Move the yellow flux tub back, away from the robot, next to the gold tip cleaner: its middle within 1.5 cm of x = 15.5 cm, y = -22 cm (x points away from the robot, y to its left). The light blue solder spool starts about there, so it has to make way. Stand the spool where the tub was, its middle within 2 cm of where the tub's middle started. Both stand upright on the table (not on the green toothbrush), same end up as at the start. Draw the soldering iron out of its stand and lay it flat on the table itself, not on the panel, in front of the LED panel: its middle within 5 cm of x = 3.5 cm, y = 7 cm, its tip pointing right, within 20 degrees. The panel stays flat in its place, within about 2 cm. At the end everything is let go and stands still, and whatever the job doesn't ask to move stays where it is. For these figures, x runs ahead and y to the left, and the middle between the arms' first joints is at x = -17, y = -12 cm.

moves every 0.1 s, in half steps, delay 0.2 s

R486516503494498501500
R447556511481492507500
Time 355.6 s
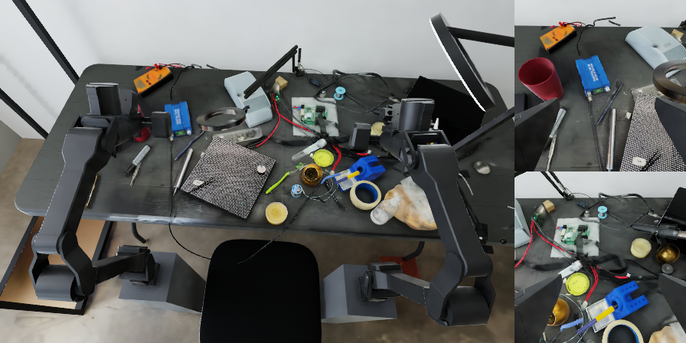C560 R583650368505564577600501493087 L425647377507562578600498493086

R398606513461486510500
R357648499445482510500
R340670472439482503500
R345670442439484495500
R367654424445486487500
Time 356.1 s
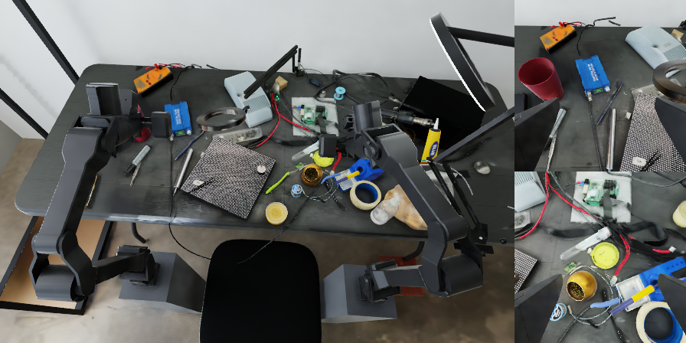C560 R561673368495584555600505503087 L425647377507562578600498493086

R402620422457488486500
R446574448475494490500
R480528478490498494500
R495504497
hold
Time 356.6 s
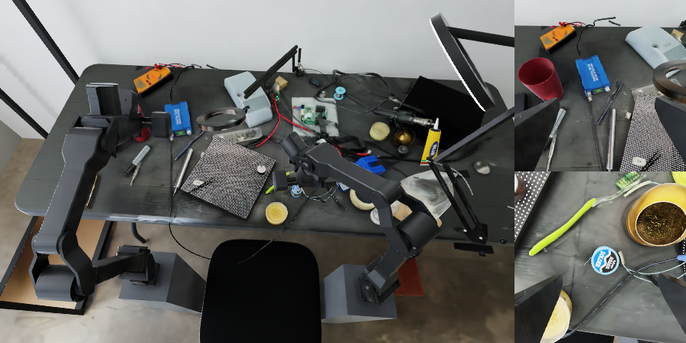C560 R536703353500598521599498511087 L425647377507562578600498493086

hold
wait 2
R500510502500500500464
R499522504500500500464
R497528505500500500478
R497528505
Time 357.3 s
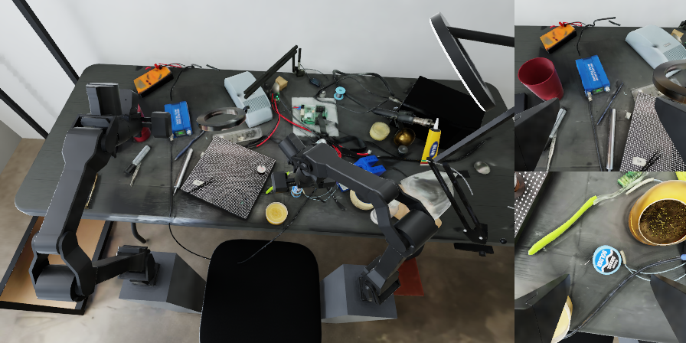C560 R536704353500598521599498511062 L425647377507562578600498493086

R499528504500500500506
R500528506
R498528507
R498528507
R500528506
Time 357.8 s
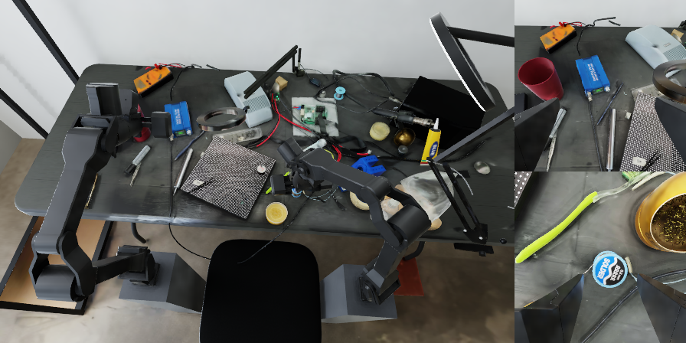C560 R535711354500598521599498511049 L425647377507562578600498493086

R499528504
R499522504
R499514504
R499506502500500500477
R500502500500500500477
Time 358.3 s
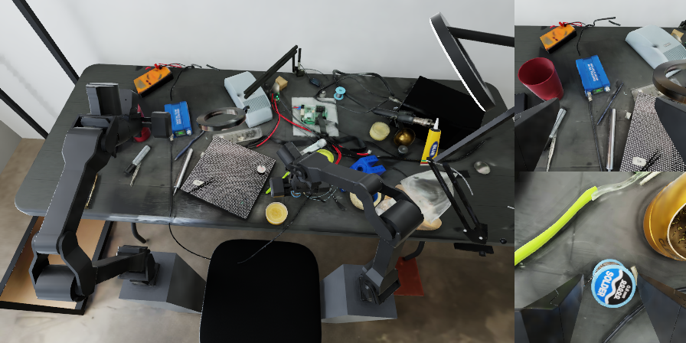C560 R535717355500598521599497511049 L425647377507562578600498493086

R500500500500500500489
R500500500500498500494
R500500500500500500494
R500500500500500500494
R501480498500500500504
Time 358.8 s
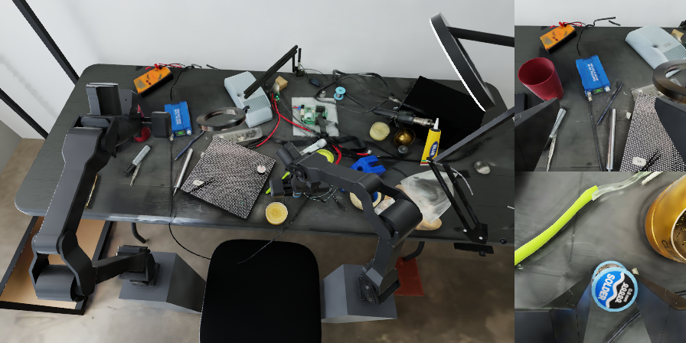C560 R535718355500598521599497511032 L425647377507562578600498493086

R501460498
R506436492
R513428486
R524428480
R530434472
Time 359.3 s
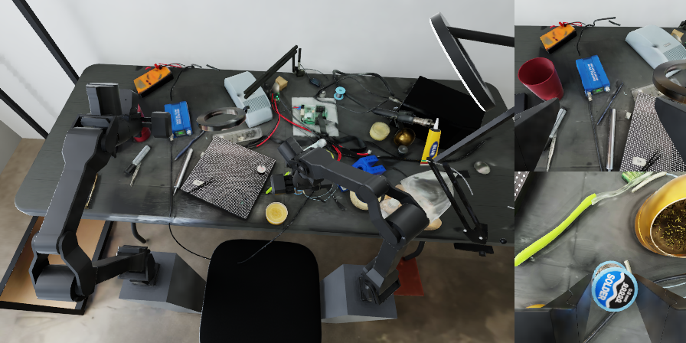C560 R536709354500598521599497511032 L425647377507562578600498493086

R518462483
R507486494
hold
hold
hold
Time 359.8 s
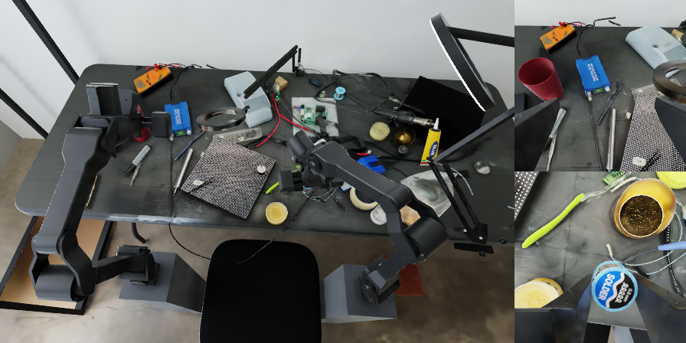C560 R540699351500598521599497511032 L425647377507562578600498493086

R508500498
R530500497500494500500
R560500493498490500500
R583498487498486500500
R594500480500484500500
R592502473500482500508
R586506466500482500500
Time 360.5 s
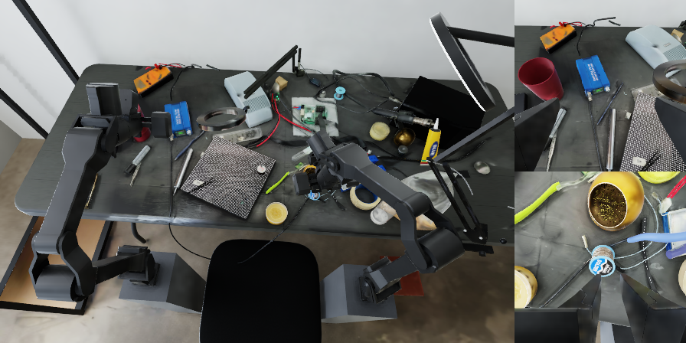C560 R551699349499598520599498516017 L425647377507562578600498493086

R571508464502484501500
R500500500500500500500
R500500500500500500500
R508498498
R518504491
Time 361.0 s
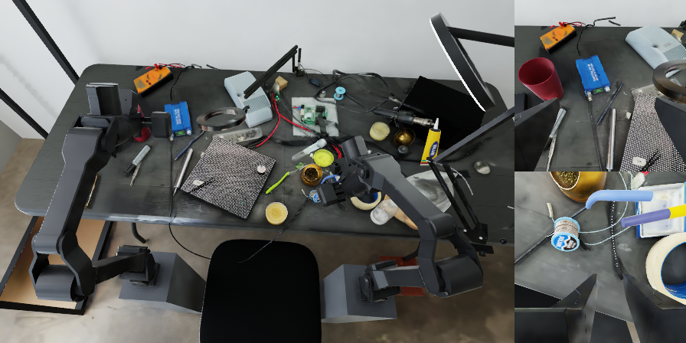C560 R566699344495598519596500527024 L425647377507562578600498493086

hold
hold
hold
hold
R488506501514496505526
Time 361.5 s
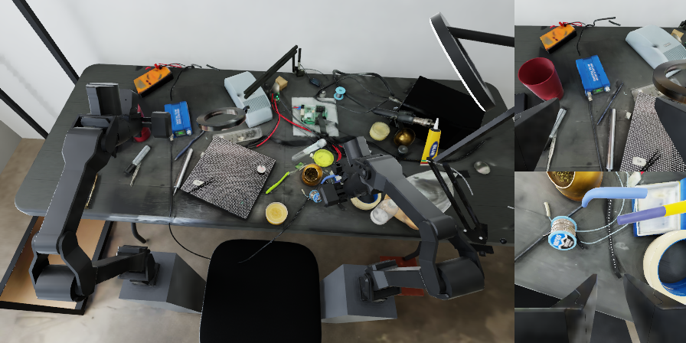C560 R568699343495598519596499528024 L425647377507562578600498493086

R479512499525494510527
R484512500521494509513
R484510500521494509500
R482510501525494508500
R482510501523494509500
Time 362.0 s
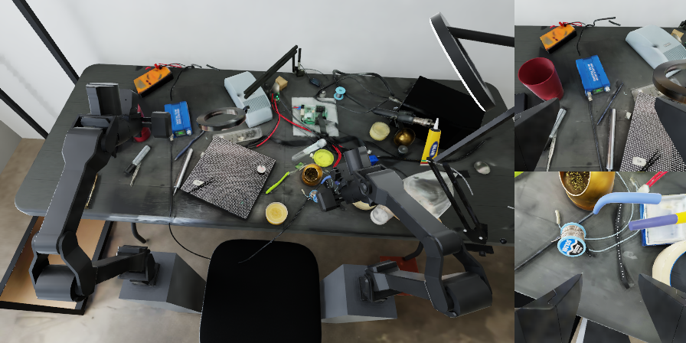C560 R565701343490595530595500531051 L425647377507562578600498493086

R486506501520496507500
R485508500520496507500
R485508500518496508500
R488506501516496506500
R490504500516496504500
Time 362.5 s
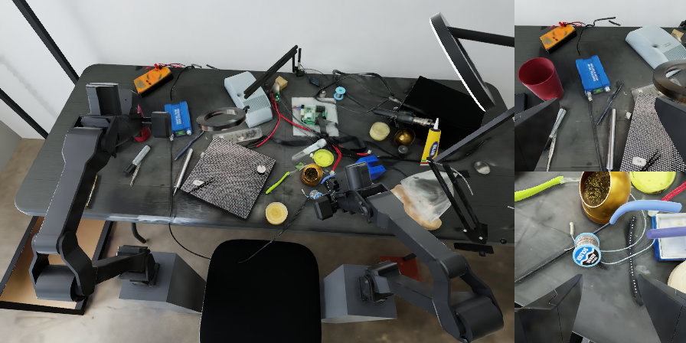C560 R561704343481586548593501536050 L425647377507562578600498493086

R489506499514496505500
R492506500512496505500
R492506500512498505500
R492504500511498503500
R492504500511498503500
